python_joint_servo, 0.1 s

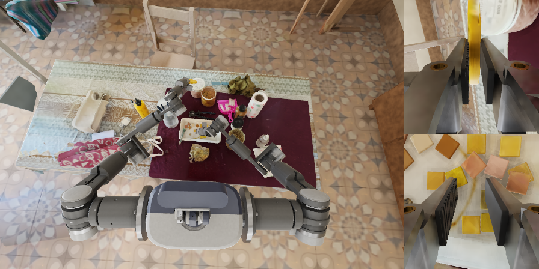R joints -59 94 43 -88 10 93 48, 475 -14 28, 35 14 -93, 5 -99 -13, 26. L joints -129 -98 145 -85 3 81 45, 712 72 221, 69 -17 -71, -69 16 -71, 9. Camera 21 -14 1271, 33 0 -94, 1 -100 1
right.servo_j([-1.033, 1.648, 0.759, -1.539, 0.172, 1.615, 0.831])
right.gripper.move(0.026)
left.servo_j([-2.260, -1.717, 2.526, -1.479, 0.052, 1.418, 0.783])
left.gripper.move(0.009)

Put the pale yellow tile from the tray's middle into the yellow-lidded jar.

right.servo_j([-1.020, 1.658, 0.761, -1.543, 0.174, 1.644, 0.832])
right.gripper.move(0.028)
left.servo_j([-2.263, -1.721, 2.530, -1.482, 0.057, 1.414, 0.782])
left.gripper.move(0.004)
